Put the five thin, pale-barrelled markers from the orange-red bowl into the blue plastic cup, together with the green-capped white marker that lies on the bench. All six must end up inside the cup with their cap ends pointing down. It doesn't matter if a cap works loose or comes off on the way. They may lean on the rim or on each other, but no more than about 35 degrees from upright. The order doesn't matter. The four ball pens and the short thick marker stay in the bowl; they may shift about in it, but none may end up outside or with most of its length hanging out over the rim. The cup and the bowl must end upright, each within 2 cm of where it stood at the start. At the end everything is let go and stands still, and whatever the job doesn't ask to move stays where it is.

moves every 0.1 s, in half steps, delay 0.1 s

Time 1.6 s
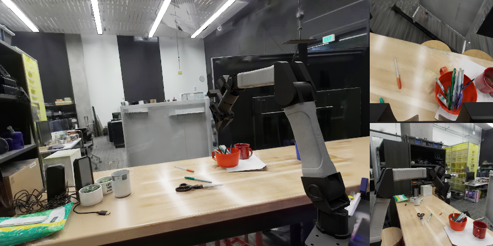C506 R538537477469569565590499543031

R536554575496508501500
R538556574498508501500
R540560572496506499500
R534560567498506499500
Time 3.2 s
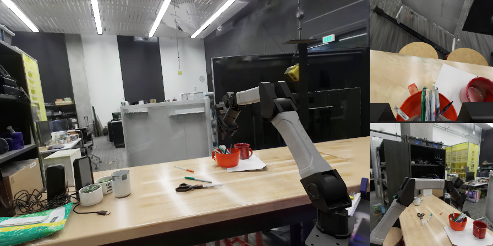C506 R550554503477570568594500533031

R507526508
R506524507
R506524507
R506526505
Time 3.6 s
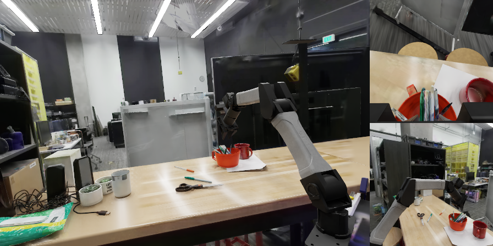C506 R550555504477570568595500533031

R506524505
R504518501
R502508499
hold
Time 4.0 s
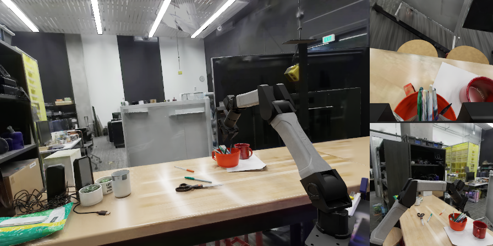C506 R551558505477571566594500533031

R499496498
R499496498
R499496498
R499496498
R499496498
R499496498
R499496498
R499496498
hold
R505506509500504500500
R507514519498504499500
R507520525
R508532527495504497500
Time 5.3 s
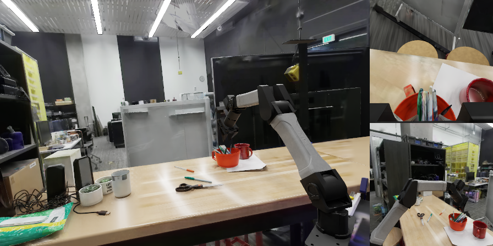C506 R551558505476571567594500533031

R505548511491504496500
R502554501488504495500
R500548494490502495500
R498544494491502496500
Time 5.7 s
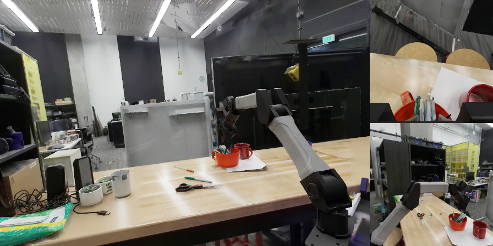C506 R551559509476570567594500533031

R494546493488502495500
R496546493488502495500
R496548493489502497500
R500544492491502496500
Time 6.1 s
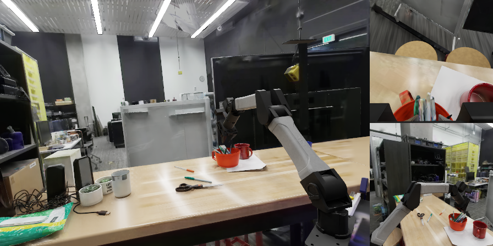C506 R551561509477571566594500533031

R498538492491502496500
R498538492488502495500
R498534492489502497500
R498532492489502497500
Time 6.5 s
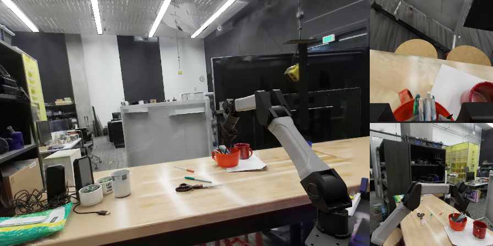C506 R551563509477572565594500533031

R500530492491502496500
R498526494493502496500
R498522494493502498500
R497516497
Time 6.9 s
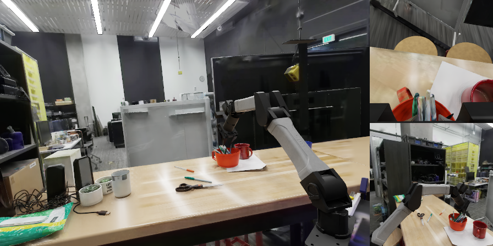C506 R551565509478574563595500532031

R495506497
R496496499
R498494501
R499494502
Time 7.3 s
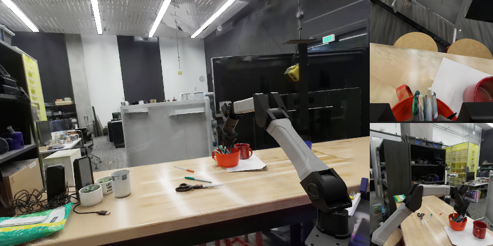C506 R551568508479576562595500532031

R501494502
R501494502
R501494502
R501494502
R501494502
hold
